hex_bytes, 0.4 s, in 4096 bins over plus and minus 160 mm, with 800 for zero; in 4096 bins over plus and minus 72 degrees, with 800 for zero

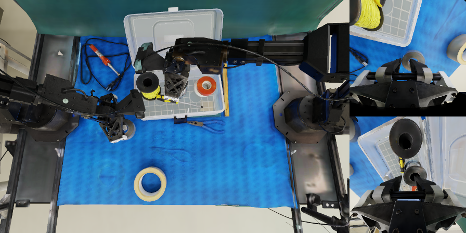R 4 572 228, -6 100 1, 22 1 97, 40. L -184 623 108, 13 99 -2, 29 -6 -95, 23. Camera 678, 0 98 20, 100 0 0

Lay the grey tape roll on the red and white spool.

7E2702564827AD77B85D292F81D4A0724AAD8A1FFF
